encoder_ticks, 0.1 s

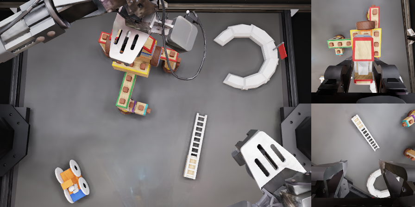R joints 15 -11 7 -6 89 -24, -46 -170 277, 5 14 -99, 77 63 13, 55. L joints 25 27 -33 0 98 41, 209 46 223, -1 2 -100, 95 -32 -1, 31. Camera 3 0 712, 14 0 -99, 0 -100 0
2216,1918,2122,1980,3061,1772,55,2335,2352,1668,2050,3161,2516,31

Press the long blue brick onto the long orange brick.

2216,1918,2122,1980,3061,1772,56,2353,2342,1699,2051,3126,2498,0
